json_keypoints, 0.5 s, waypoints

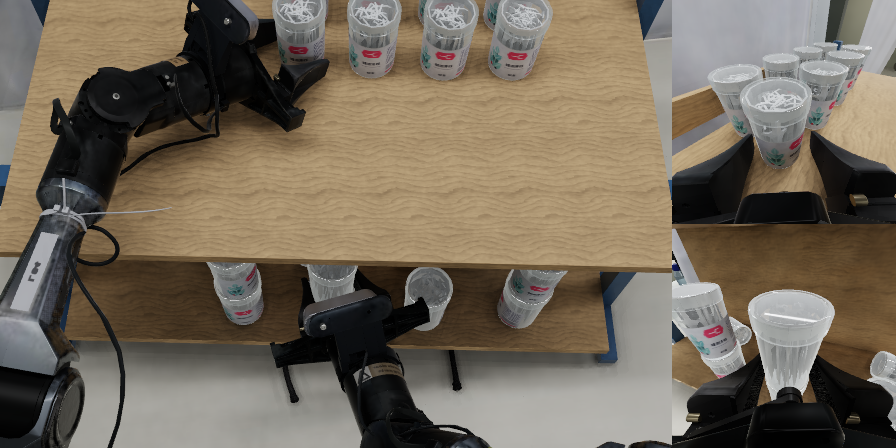R 358 8 153, 91 24 -34, 25 -97 -1, 47. L 553 36 309, 57 -74 -36, -79 -62 0, 59. Camera 5 20 989, 45 -2 -89, -5 -100 0
{"right": {"points": [249.3, -21.2, 194.3, 349.8, 40.1, 153.5, 366.7, -24.8, 152.9]}, "left": {"points": [484.0, 124.1, 352.4, 521.8, 11.4, 309.4, 584.1, 60.2, 309.3]}}

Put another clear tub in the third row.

{"right": {"points": [190.7, -51.8, 214.9, 295.0, -2.4, 180.2, 303.3, -23.5, 182.4]}, "left": {"points": [423.0, 158.3, 385.2, 464.9, 49.6, 336.0, 526.4, 100.1, 341.5]}}
